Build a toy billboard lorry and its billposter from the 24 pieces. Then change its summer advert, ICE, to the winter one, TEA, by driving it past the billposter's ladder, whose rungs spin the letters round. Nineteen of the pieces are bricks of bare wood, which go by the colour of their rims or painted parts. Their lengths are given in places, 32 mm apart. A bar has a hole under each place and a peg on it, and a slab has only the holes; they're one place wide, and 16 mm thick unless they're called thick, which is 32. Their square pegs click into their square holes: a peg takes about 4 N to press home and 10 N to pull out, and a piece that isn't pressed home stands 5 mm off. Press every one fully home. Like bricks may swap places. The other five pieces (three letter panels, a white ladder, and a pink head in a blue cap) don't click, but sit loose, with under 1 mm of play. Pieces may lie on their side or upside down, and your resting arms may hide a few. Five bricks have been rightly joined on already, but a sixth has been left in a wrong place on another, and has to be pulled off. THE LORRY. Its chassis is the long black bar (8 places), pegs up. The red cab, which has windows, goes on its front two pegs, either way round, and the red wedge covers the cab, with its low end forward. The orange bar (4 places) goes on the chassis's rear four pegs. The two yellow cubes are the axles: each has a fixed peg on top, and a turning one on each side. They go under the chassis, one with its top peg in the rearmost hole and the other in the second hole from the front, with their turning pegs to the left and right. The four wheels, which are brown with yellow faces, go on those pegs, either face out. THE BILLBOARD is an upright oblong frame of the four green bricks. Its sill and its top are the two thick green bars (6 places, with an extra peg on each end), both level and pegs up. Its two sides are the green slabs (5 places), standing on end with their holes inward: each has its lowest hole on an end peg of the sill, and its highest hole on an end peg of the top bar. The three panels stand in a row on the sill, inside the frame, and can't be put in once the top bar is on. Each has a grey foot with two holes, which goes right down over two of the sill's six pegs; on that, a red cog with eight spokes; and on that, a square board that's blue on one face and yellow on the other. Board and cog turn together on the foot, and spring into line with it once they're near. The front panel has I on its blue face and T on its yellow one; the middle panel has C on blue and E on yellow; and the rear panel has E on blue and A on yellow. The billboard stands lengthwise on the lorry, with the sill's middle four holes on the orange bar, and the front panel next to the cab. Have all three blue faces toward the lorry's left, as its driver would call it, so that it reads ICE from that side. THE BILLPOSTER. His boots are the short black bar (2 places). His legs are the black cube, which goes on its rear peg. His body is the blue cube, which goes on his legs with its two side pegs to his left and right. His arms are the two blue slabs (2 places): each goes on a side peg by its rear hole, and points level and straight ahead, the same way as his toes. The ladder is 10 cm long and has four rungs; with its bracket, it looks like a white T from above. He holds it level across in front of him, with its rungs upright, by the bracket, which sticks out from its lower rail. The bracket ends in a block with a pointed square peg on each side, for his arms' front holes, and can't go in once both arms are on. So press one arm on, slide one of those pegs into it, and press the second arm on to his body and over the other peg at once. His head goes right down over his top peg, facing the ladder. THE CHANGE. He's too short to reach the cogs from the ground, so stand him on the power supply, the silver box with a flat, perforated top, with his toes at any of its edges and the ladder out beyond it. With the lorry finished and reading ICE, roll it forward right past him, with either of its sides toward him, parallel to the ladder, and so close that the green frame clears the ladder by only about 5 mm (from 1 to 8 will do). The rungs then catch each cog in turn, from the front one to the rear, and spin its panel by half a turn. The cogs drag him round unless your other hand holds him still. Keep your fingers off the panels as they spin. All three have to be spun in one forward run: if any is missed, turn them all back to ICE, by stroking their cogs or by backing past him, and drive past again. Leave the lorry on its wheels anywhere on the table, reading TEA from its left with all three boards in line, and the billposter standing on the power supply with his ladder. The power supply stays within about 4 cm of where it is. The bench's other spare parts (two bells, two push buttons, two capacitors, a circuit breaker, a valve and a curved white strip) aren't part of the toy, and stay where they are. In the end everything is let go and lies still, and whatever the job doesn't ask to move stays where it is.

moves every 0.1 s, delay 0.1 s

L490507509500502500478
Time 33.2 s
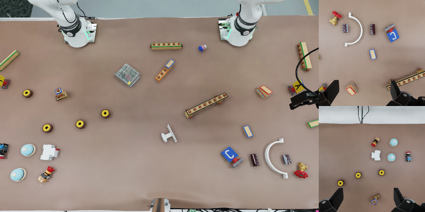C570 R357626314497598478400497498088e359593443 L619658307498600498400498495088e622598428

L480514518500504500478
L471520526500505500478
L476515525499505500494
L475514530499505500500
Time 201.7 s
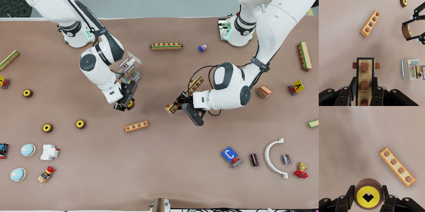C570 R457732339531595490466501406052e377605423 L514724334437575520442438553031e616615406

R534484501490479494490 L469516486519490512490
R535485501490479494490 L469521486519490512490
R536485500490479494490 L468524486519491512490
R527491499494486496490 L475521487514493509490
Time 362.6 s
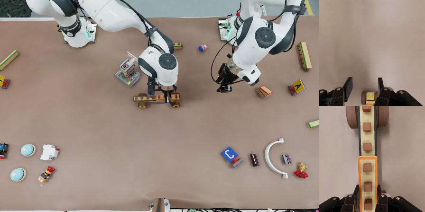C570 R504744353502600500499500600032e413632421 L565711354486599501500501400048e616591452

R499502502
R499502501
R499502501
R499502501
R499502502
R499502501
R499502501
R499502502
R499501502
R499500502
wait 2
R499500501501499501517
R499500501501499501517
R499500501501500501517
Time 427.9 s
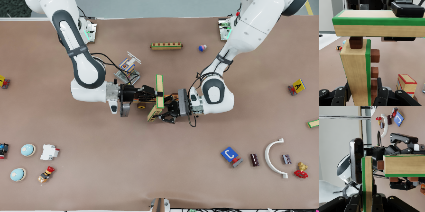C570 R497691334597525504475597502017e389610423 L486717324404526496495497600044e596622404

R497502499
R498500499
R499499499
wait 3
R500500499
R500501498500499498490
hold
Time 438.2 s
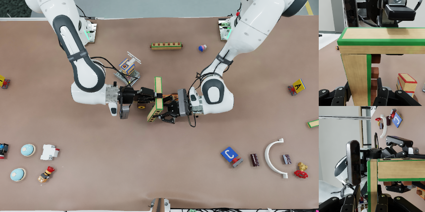C570 R496694333597524504476597501032e389611421 L486718324404527497496498600044e597623404

R463493502499499501500
R455490506498499503500
R463491513493497509528
R474494520489496514528 L501499498
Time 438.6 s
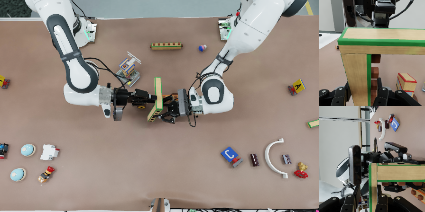C570 R487692330596527503473596498032e387609423 L486718324404527497496497600044e597623403

R486498524486494518527 L501498498
R493502525484494521515 L500497498
R496506526484493522500 L500497498
R495507524485493522500 L500497498
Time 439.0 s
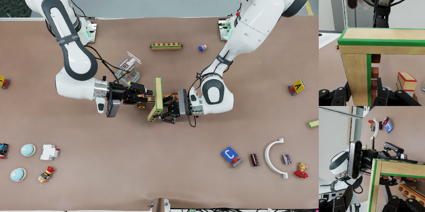C570 R485689333589545503456588481060e384604429 L486718324404527497496497600044e597623403

R493508523485492522500 L500497498
R491509521486491522500 L500497498
R490509520486490522500 L500497498
R491508519487490522500 L500497499
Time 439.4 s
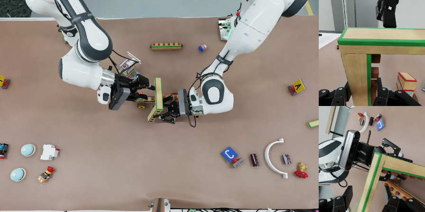C570 R485689337578562502442574466060e384602434 L486718324404527497496497600044e597623403

R492508519487489521500 L500498499
R493507518488488521500
R493506517488487521500
R494506515488486521500
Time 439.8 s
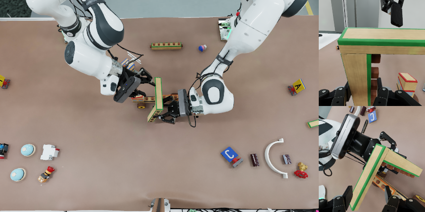C570 R483690341560580500432551448060e385600438 L486718324404527497496498600044e597623403

R495505515488484519500
R496505516488483518500
R495505518489481517500
R494505519490479516500
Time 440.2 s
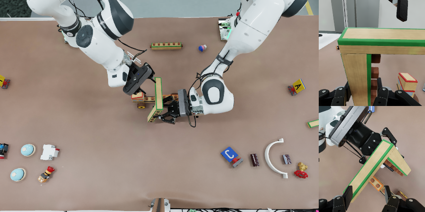C570 R484689344545589496434530431060e386599440 L486718324404527496496498600044e597623403

R493504521491477514500
R493504521491476513500
R492504522491473511500
R492504523491472509500
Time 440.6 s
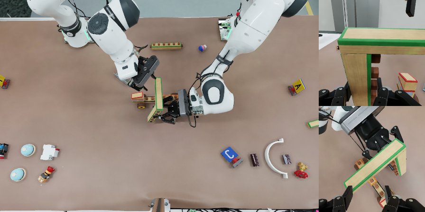C570 R484689347535594493447514416060e386599442 L486718323404527496496498600043e597623403

R492504524492471508500
R491504526492471507500
R490505528492471507500
R490506530492471507500
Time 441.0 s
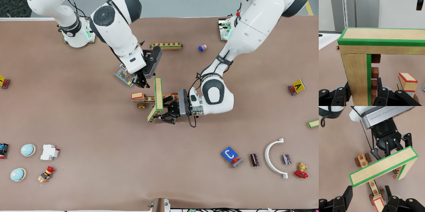C570 R485687350532595492467503406060e386598443 L486718323404527496496498600043e597623403

R489506531492470507500
R489506531492470507500
R489506530492470507500
R489506530492470507500
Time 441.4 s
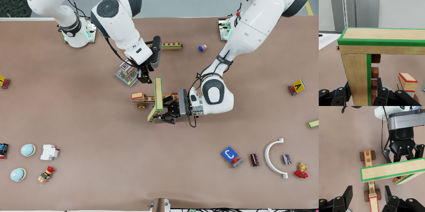C570 R485686355529595491493493401060e384597445 L486718323404527496496498600043e597623403

R489506529492470507500
R489507529492470507500
R489507529492471507500
R489507528492471507500
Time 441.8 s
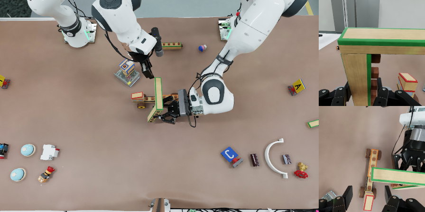C570 R485686361526596490523484404060e381596448 L486718323404527496496498600043e597623404

R489506528491471506500 L500489505504500499490
R489506527490470506500 L500479510507500497490
R489506527489471505500 L501470516510500495490
R490506527488471504500 L502466521511501493490
